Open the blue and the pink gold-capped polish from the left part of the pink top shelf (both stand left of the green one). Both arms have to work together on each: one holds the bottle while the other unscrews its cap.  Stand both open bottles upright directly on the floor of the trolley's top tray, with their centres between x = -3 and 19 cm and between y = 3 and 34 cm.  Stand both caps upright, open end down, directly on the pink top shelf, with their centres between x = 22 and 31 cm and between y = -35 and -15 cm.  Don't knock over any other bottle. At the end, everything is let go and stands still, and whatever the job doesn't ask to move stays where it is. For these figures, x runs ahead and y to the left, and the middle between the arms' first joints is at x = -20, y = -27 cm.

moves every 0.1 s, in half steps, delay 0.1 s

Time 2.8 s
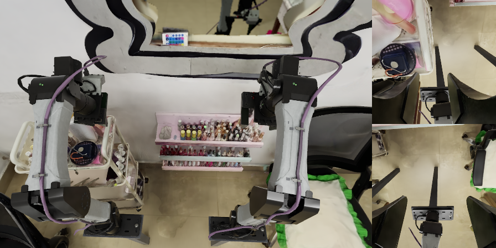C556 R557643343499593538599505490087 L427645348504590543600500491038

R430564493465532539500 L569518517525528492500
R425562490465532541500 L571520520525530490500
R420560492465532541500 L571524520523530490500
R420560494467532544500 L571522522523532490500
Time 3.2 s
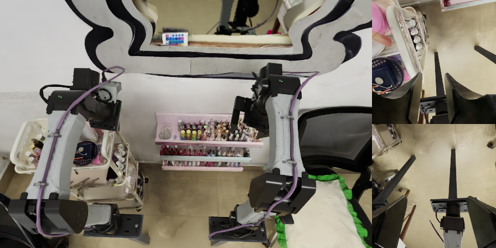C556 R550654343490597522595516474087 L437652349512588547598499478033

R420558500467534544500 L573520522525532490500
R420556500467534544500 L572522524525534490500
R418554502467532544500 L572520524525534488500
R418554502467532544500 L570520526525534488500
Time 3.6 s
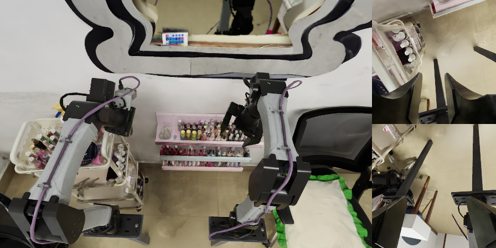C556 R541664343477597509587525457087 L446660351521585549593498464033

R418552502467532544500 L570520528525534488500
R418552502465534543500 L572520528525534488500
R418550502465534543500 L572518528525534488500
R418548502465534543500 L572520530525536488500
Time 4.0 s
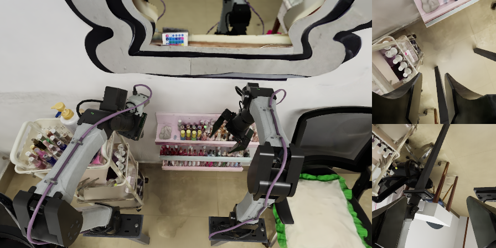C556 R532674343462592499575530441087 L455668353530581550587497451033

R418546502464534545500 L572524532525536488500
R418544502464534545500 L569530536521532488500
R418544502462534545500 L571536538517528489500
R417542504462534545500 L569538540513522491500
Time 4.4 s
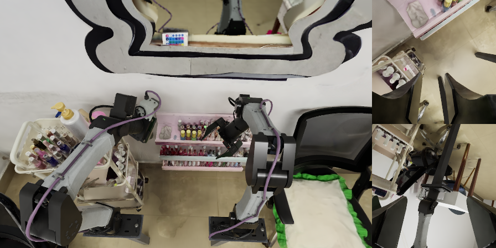C556 R522685343447584492559531426087 L464674356540576551580499440033

R419540504462534545500 L569538538513516493500
R421538506462534547500 L565540537511510493500
R421536506462534547500 L561542537509506493500
R423534508462534545500 L555544540506502494500
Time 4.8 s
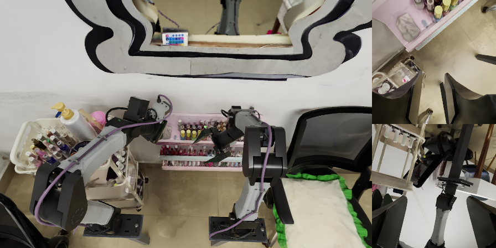C556 R513695343433573489543526414087 L473683361545574549574499433033

R425532506462534545500 L553544544506498494500
R433524509467532544500 L551544544506498496500
R441520509469528542500 L549544546508496497500
R447514510471526538500 L548542548508496495500
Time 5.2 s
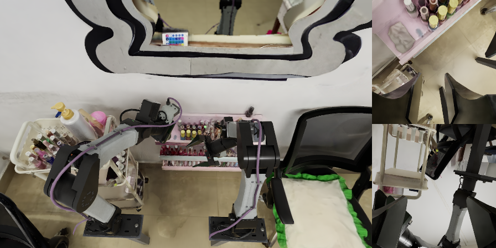C556 R503704343421560490526518405087 L480692365546575548573499432033

R451510510473522536500 L548538552508496495500
R463498505478516528500 L537518543508498495500
R470496504480514527500 L535508545510498495500
R472494502480512525500 L536498547513498493500
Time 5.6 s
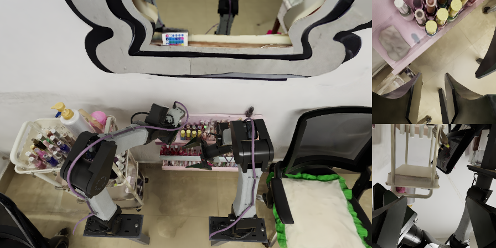C556 R498708345415552494515513402087 L484702369545576547574499433033

R472498494478510524500 L540502547513498493500
R477496492480506523500 L533500537508498495500
R481494492480506523500 L529498534508498495500
R481494492482506521500 L527494534508498495500
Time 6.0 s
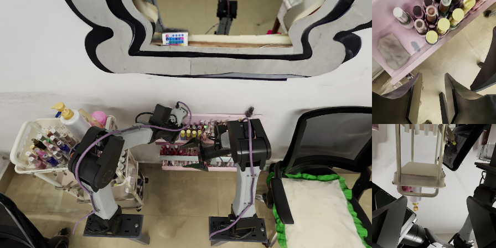C556 R495710346412547497510511401087 L487705372545575549574499433033

R479498488480504521500 L527494534508500495500
R479496486480504521500 L526498528506500494500
R481498488480504521500 L522492524506500494500
R481498486480504521500 L520488522506500494500
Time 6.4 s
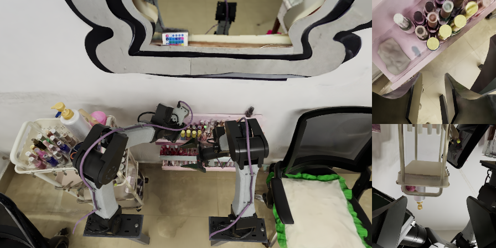C556 R494711346410544498506508401087 L489707374545574549574500433033

R479498486480504521500 L519484520506500494500
R483494487482502519500 L519486520506500494500
R487490487485500517500 L519486518506500494500
R491486489487498515500 L519486518506500496500
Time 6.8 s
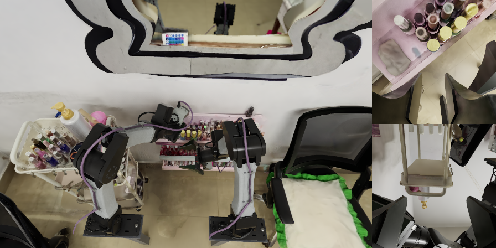C556 R492713346409541500502504400087 L489707375545574550574500433033

R491488483487496515500 L515488513
R491490481487496515500 L509492509
R493490481487496513500 L502498504
R493490481489496511500
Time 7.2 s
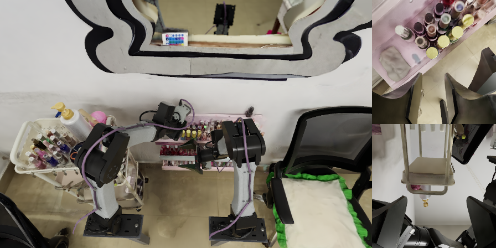C556 R491713347408539500501503400087 L492705377547572551574500433033

R495492488491496507500
R499494490494498506500
R500498494
hold
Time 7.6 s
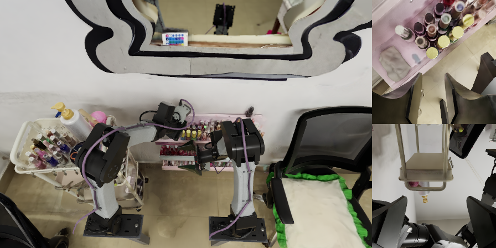C556 R491711345406535497503501400087 L491705377547572552574500433033

hold
hold
hold
L507508509
L513516517
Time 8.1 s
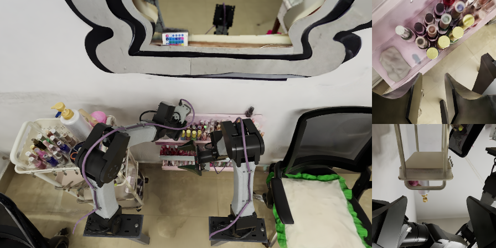C556 R491711345406534497503500400087 L492705377547572552574500433033

L520524526
L524530528
L519520520
L513520513
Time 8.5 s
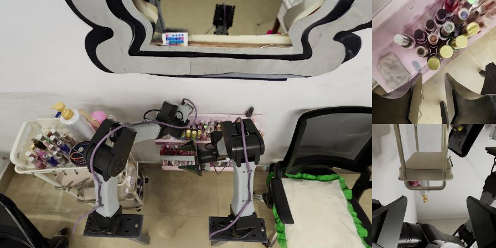C556 R491711345406534497503499400087 L494710381546573551574500433033

L507522509
L507522509
L506524504
L506518504
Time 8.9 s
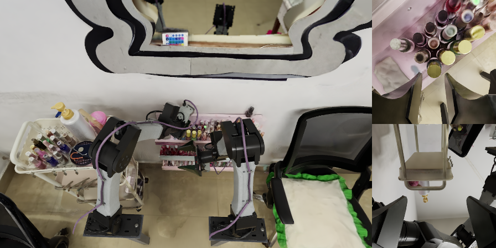C556 R491711344406534497503499400087 L495714382546573551574500433033

L506516504
L504516500
L504518500
L504518500
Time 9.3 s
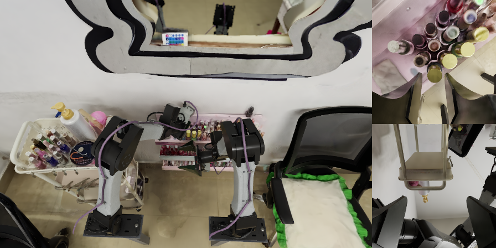C556 R491711344406534497503499400087 L496716383546572552574500433033

L502518498
L500514496
L500508496
L500506496
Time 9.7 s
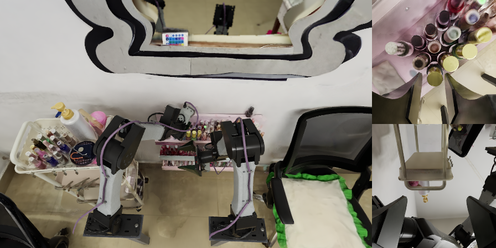C556 R491711344406534497503499400087 L496717384547572552574500433033

L498506494
L498508494
L498508494
L499508492
L499508492
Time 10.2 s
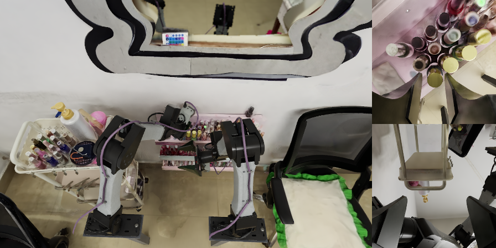C556 R491711344406534497503499400087 L497717384547571552574500433033

L496508494
L494508494
L494508494
L496506496
L498504498
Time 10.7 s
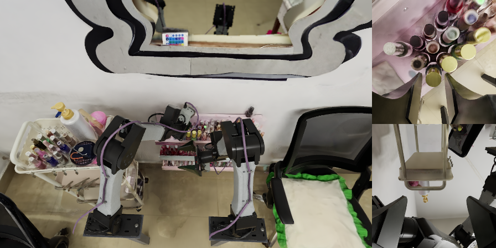C556 R491711344406534497503499400087 L497718383547572552574500433033

hold
hold
hold
L498500500498500500467
L498500500498500500467
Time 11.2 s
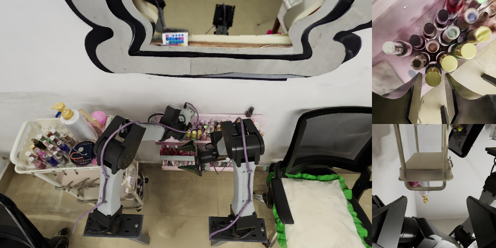C556 R491711345406535497503499400087 L496718383547572552574500433027

L498500500498500500482
L498500500500500500481
L498500500500500500481
L498476500
L498452500
L498418498
L500384498
L494370479500510498490
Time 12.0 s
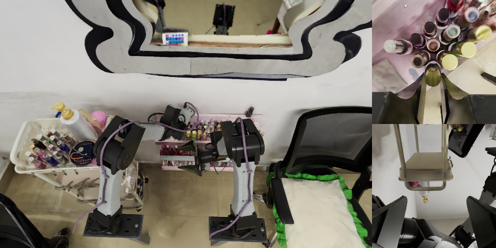C556 R491711345406535497503499400087 L496716383545573551574500433020

L485370461502522496490
L475402436502534496490
L466434421502544496490
L470464427500540498490
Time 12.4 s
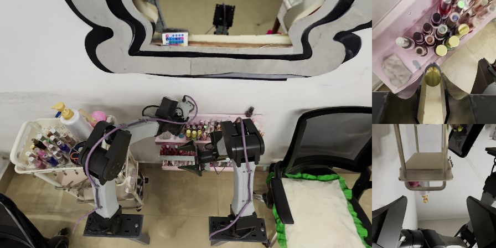C556 R491711345406535497503499400087 L493702378549573548570500428020

L472472424500546496490
L476466422504550494490
L483460438507542492490
L483458436507546490490
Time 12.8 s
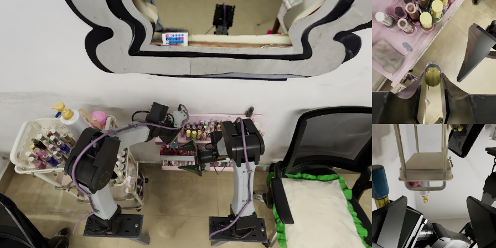C556 R491711345406535497503499400087 L487703366555575536556498417020

L481462430507550490490
L481468432505542492490
L490468429505546492490
L500468426505552490490
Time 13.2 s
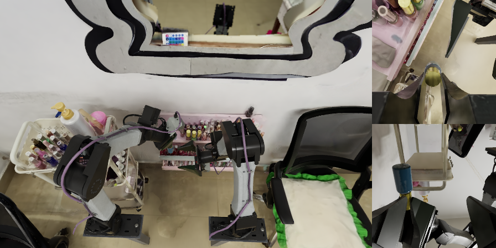C556 R491711345406535497503499400087 L482702358561575526541498409020

L518472425505558490490
L534474428503560490490
L534474447503546490490
L543472459503540490490
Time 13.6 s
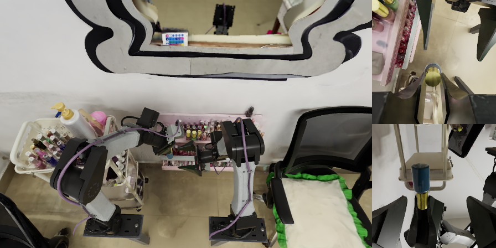C556 R491711345406535497503499400087 L483702350565575513521498402020

L546470474503534488490
L550470482501532488490
L547474486501528490490
L539478483499522490490
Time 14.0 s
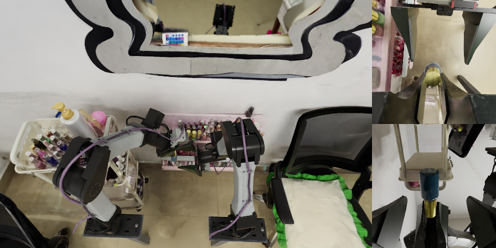C556 R491711345406535497503499400087 L487701348567574505508499400020

L533478483499520492490
L533476485499520492490
L535476487499520490490
L535476487499520490490
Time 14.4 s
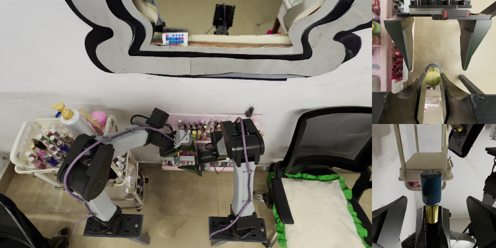C556 R491711345406535497503499400087 L491702347567574501501500400020

L529478484497516490490
L525476486497514492490
L519474487497512492490
L519474489497510490490
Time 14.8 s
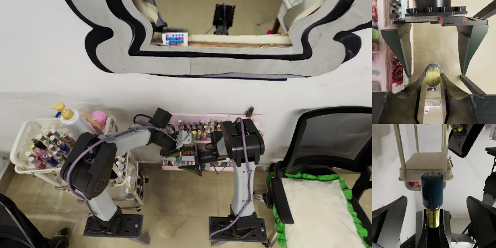C556 R491711345406535497503499400087 L493702346567574498498500400020

L517476489497510490490
L517478487497510490490
L515480491499508492490
L511486493498506494490
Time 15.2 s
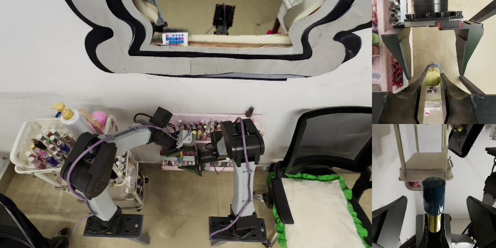C556 R491711345406535497503499400087 L494700346569573496496499400020

L506490494
L502494498
L500496500
L500496502
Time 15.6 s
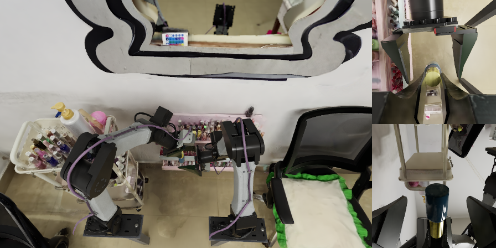C556 R491711345406535497503499400087 L495699345570571494493498400020

L500496502
L500496502
L500496502
L500496502
L500496502
hold
L500496502
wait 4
R500500502500500500460
R500500502500500500460
R500500502500500500460
